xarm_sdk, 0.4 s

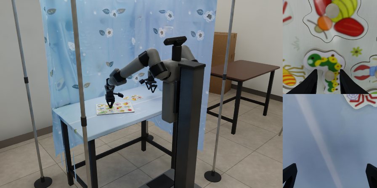R 514 -269 81, 0 0 -100, 94 -33 0, 88. L 546 151 24, 1 0 -100, -91 42 -1, 28. Camera -1060 1173 820, 72 -61 -34, -65 -76 0
right.set_servo_cartesian([513.6, -269.4, 80.8, -180.0, 0.1, 70.7])
right.set_gripper_position(833)
left.set_servo_cartesian([545.8, 150.6, 24.1, -179.6, 0.2, -115.1])
left.set_gripper_position(264)

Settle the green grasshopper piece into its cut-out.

right.set_servo_cartesian([513.6, -269.3, 80.8, -180.0, 0.1, 70.7])
right.set_gripper_position(846)
left.set_servo_cartesian([545.1, 148.7, 40.1, -180.1, 0.4, -115.0])
left.set_gripper_position(274)
